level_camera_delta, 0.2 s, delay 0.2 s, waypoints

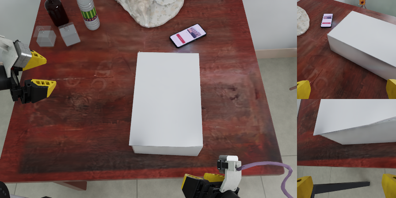R 99 643 92, -52 57 64, 80 60 12, 70. L -283 502 332, 78 47 42, 49 -2 -87, 77. Camera 846, -4 89 45, 100 4 0

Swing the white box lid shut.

R505505504504502493501 L500500500500501501499
